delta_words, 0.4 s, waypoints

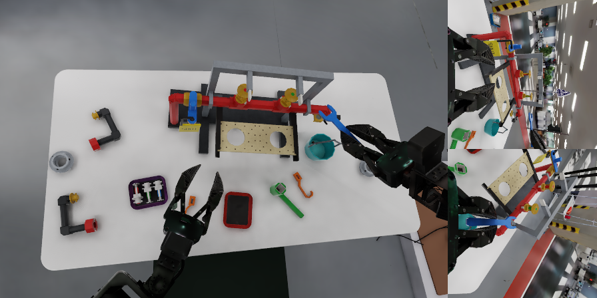R 396 576 209, -33 64 70, 78 -24 58, 15. L 65 636 113, 38 17 91, 92 0 -39, 42. Camera 850, 16 95 25, 99 -16 0

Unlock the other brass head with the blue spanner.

R right 148 down 27 away 22 tipnear 7 cw 3 tipleft 14 close 15 L right 0 tipaway 0 open 1
